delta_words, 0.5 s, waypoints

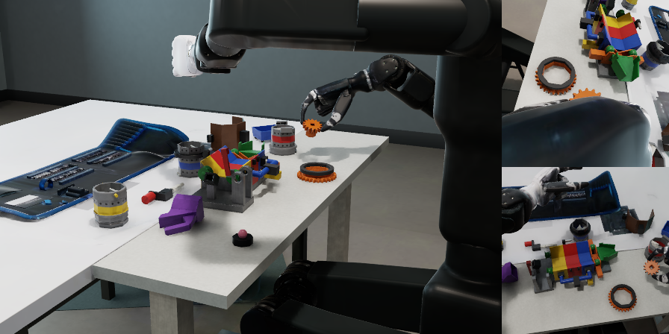R 146 370 1481, -47 68 -56, -88 -27 40, 44, tips -33 82 169, -36 145 179, -33 94 115, -52 95 113, -70 99 108. L -94 174 1399, 39 -2 92, -91 11 39, 80, tips 2 75 166, 4 169 177, 14 99 111, 32 102 111, 50 107 111. Camera 466, 0 30 95, 100 0 0

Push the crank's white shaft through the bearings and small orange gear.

R left 37 up 25 near 78 tipaway 38 ccw 17 tipleft 18 close 44i500500500 L left 18 up 92 near 65 tipaway 3 cw 2 tipleft 11 open 4t500500500i500499500
